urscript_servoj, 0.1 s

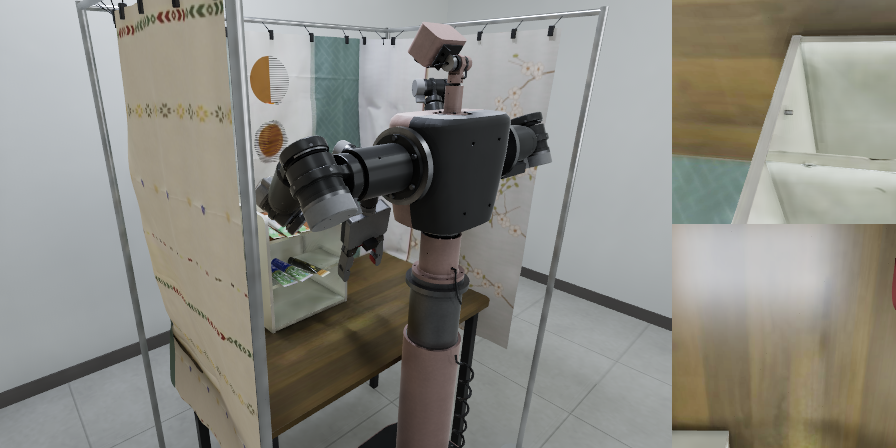R joints -22 118 -73 92 -56 -147 -122, 338 -428 330, 0 -1 -100, -100 1 0, 105. L joints -141 -105 -27 95 -26 -105 -71, 310 -11 196, 36 -25 -90, 19 96 -19, 106. Camera -596 848 805, 72 -60 -34, -64 -77 0
servoj([-0.3884, 2.0675, -1.2739, 1.6064, -0.9779, -2.5667, -2.1312]) # right
rq_move(3) # right
servoj([-2.4552, -1.8407, -0.4676, 1.6500, -0.4522, -1.8371, -1.2448]) # left
rq_move(0) # left

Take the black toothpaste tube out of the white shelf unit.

rq_move(0) # right
servoj([-2.4488, -1.8404, -0.4993, 1.6750, -0.4510, -1.9025, -1.2551]) # left
